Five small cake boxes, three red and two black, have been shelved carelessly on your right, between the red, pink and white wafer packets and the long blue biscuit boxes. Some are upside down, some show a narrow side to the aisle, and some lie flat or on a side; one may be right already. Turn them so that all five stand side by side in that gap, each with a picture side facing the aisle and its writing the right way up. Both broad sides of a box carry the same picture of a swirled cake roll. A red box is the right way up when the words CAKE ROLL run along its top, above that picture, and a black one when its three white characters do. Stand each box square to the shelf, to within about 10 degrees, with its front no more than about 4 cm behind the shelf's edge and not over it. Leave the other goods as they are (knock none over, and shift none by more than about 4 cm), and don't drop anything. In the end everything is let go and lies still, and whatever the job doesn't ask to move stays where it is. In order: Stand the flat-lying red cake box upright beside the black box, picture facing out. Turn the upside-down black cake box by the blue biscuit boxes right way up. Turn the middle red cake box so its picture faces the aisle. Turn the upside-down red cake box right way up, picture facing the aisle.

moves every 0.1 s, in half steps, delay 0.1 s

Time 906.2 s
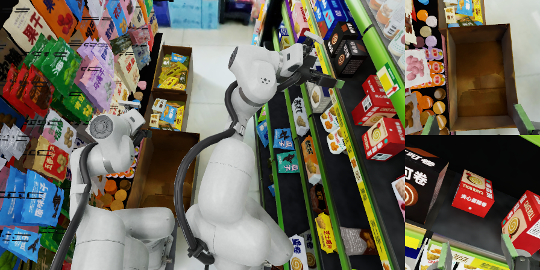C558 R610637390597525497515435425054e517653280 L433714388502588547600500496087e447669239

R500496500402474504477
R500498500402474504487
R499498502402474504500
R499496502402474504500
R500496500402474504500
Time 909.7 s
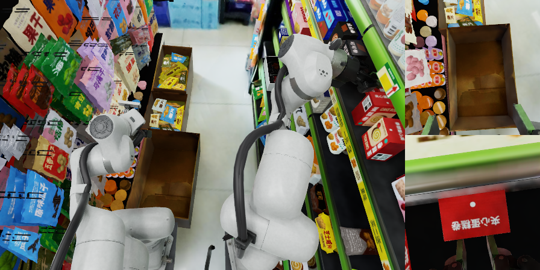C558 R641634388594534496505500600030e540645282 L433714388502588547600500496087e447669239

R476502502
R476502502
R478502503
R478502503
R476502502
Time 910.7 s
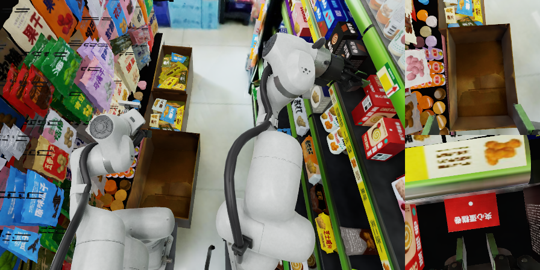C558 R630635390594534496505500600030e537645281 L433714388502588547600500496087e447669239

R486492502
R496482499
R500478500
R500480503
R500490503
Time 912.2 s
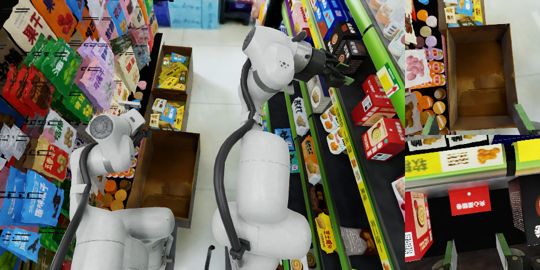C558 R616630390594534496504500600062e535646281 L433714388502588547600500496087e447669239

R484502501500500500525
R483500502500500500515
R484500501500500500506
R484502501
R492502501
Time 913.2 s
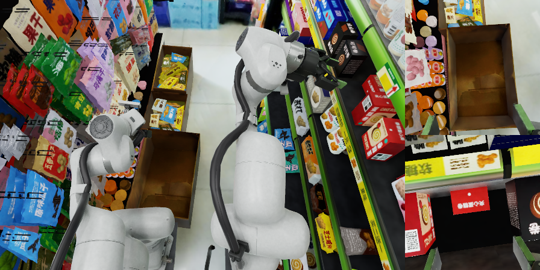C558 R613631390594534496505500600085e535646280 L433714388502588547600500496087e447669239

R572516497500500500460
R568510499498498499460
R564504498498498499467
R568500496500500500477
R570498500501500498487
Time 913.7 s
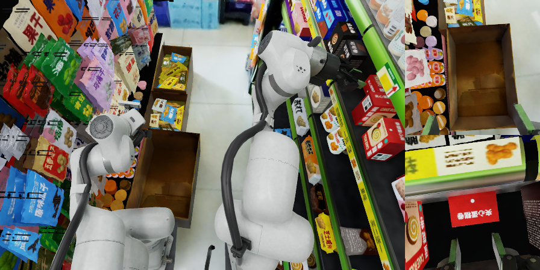C558 R631633389593535495505500600033e537645281 L433714388502588547600500496087e447669239

R569500502
R567498501
R568498499
R549506502
R529514502
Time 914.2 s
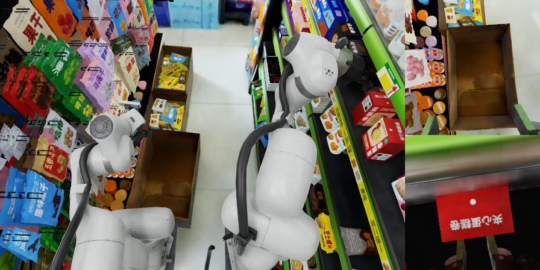C558 R648634388594535495505500600030e541644284 L433714388502588547600500496087e447669239

R507516500
R503520500
R501516498
R503512500
R494512501
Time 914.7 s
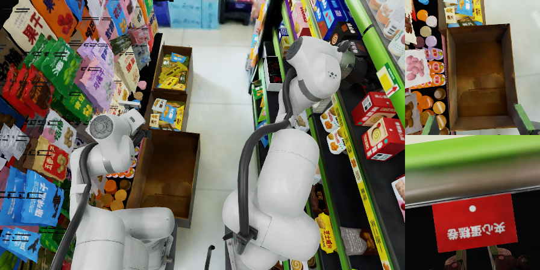C558 R649636388594534496504500600030e541644284 L433714388502588547600500496087e447669239

R485512504
R478512506
R474512505
R476512505
R475512506
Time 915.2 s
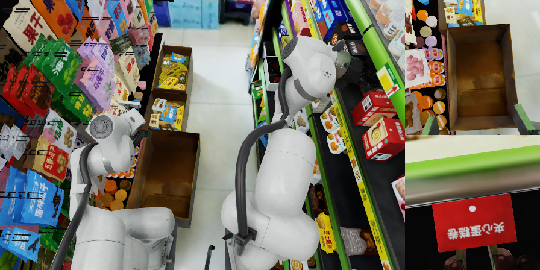C558 R645636389594534496505500600030e540644284 L433714388502588547600500496087e447669239

R475512506
R475512506
R475512506
R475512506
R475512506
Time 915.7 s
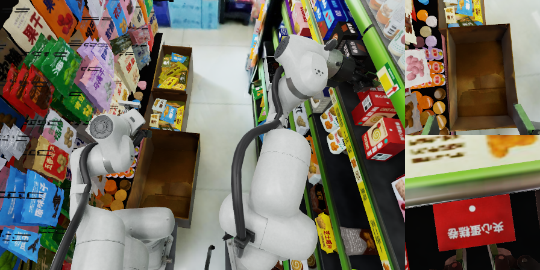C558 R640636390594533496505500600030e539645283 L433714388502588547600500496087e447669239

R475512506
R475512506
R475512506
R475512506
R475512506
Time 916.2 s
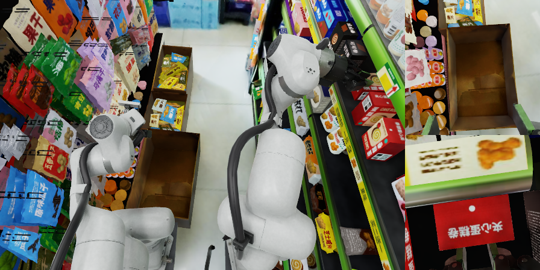C558 R634636391594533496505500600030e538645283 L433714388502588547600500496087e447669239

R475512506
R475512506
R475512506
R474512508
R484502505
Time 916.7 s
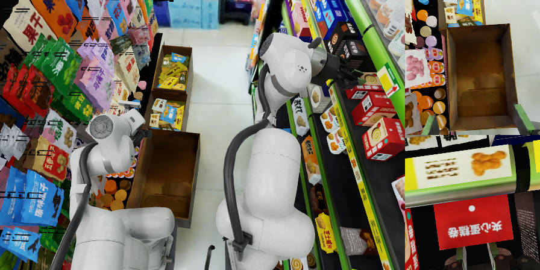C558 R629636393594533496505500600030e538645283 L433714388502588547600500496087e447669239

R492494504
R499484502
R500478503
R499486502
hold
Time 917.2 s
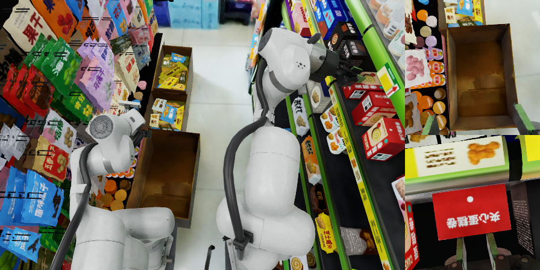C558 R628632393594534496505500600030e538645284 L433714388502588547600500496087e447669239

R473502502
R453500502
R444500501
R473500500
R484500501500500500540
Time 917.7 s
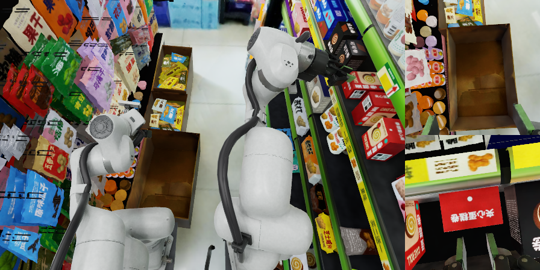C558 R619633393594534496505500600030e536645283 L433714388502588547600500496087e447669239

R480500503500500500540
R473498502500500500540
R477500500500500500540
R486500499500500500535
R486500499500500500525
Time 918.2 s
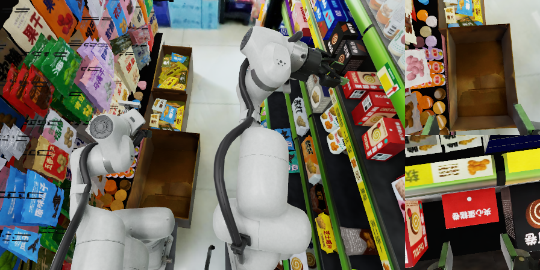C558 R615633394594534496504500600077e536645283 L433714388502588547600500496087e447669239

R483500500500502500515
R483498500500502500506
R487500500
R496500502
hold
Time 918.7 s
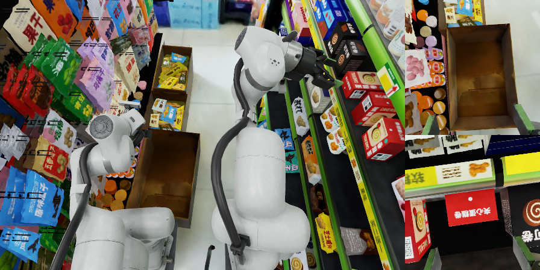C558 R612633394594534495505500600088e535645283 L433714388502588547600500496087e447669239

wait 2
R502512501
R502522501
R502528501
R499520502
R498514499
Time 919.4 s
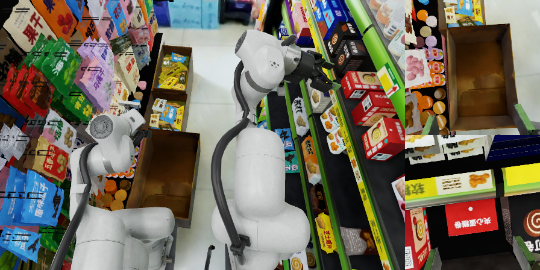C558 R612638394594534495506500600088e535646283 L433714388502588547600500496087e447669239

R500514500
R500512500
R500508500542514497500
R498502499585530497500
R500502500595534494500
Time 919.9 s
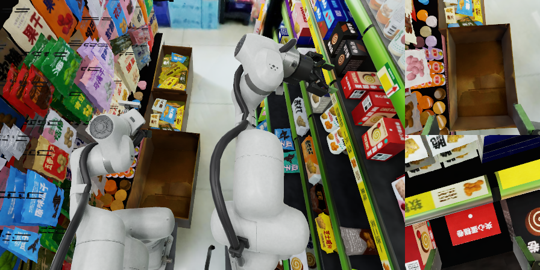C558 R612639394594535495517468593088e533646282 L433714388502588547600500496087e447669239

R500502500595534494500
R500502500595534494500
R500502500595534494500
R499502502595534494500
R499504502594534495500
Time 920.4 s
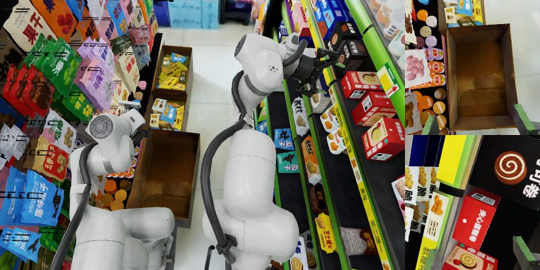C558 R612639394594534495534409523088e528648283 L433714388502588547600500496087e447669239

R498502499595534494500
R500502500595534494500
R500504500595534494500
R500502500596536495500
R499500502595536494500
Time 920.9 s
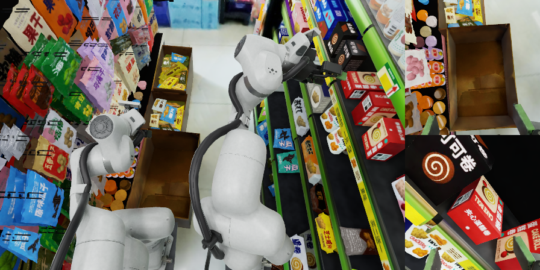C558 R612640393594534495519437425088e521650285 L433714388502588547600500496087e447669239

R499502502595534494500
R500500500595534494500
R500502500594534495500
R506502502551522486500
R513500500510512477500
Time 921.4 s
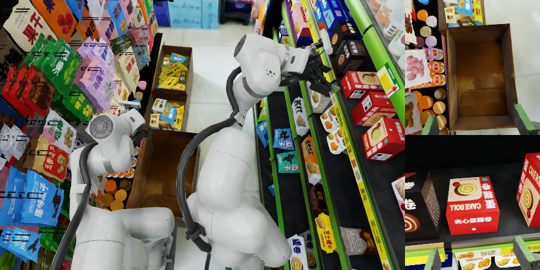C558 R612640393594532494494499400088e514653288 L433714388502588547600500496087e447669239

R510500500499506484500
hold
R498494499
hold
hold
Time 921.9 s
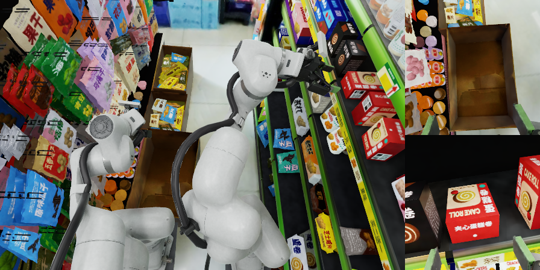C558 R613640394596526491491500400088e512655290 L433714388502588547600500496087e447669239

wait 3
R521506496500498500500
R542510494500496500500
R535508496
R527504500
R523502500
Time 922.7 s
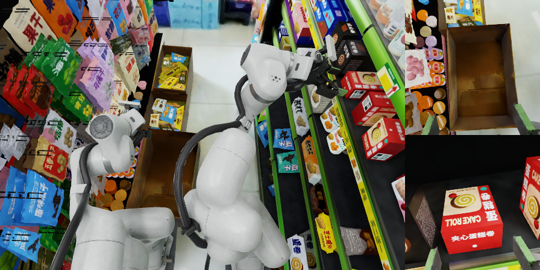C558 R619641392596526493493499400088e513654289 L433714388502588547600500496087e447669239

R531502498
R529502502
R519500502
R517500500
R517500500
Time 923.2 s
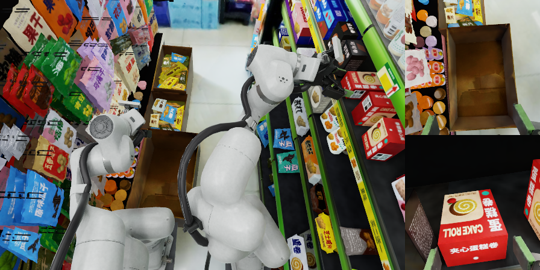C558 R626642392596526493493499400088e514653290 L433714388502588547600500496087e447669239

R516500502
R514500501
R513500502501498498460
R512500501501498498460
R506500502500500497460
